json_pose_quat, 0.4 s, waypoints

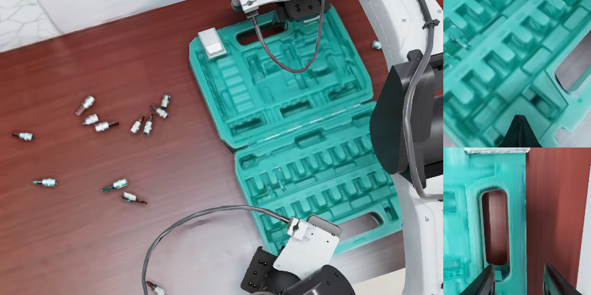R 518 -199 68, 17 27 -95, 98 5 19, 37. L 164 -113 41, 48 -44 -76, -68 -74 0, 0. Camera 142 -6 769, 26 -7 -96, -29 -96 -1
{"right": {"position": [0.518, -0.199, 0.068], "rotation": [0.032, -0.669, -0.725, -0.159], "gripper": 0.037}, "left": {"position": [0.164, -0.113, 0.041], "rotation": [0.125, 0.875, -0.340, 0.321], "gripper": 0.000}}

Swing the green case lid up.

{"right": {"position": [0.522, -0.189, 0.028], "rotation": [0.041, -0.667, -0.727, -0.158], "gripper": 0.038}, "left": {"position": [0.158, -0.107, 0.029], "rotation": [0.117, 0.880, -0.351, 0.299]}}
